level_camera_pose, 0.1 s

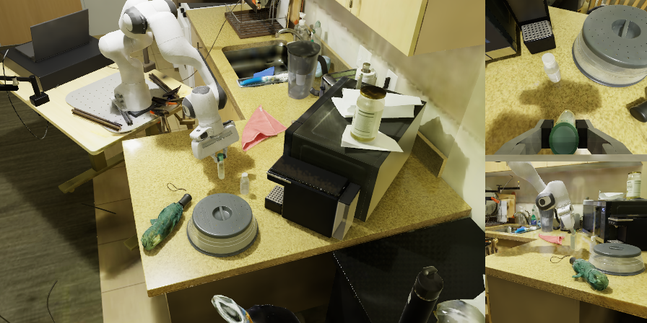R -86 1112 1376, 24 94 -26, -77 2 -63, 23. Camera 1240, 0 64 77, 100 0 0
R479778594524594474423502437023

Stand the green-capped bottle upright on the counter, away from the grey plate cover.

R477775609524594475427501432021
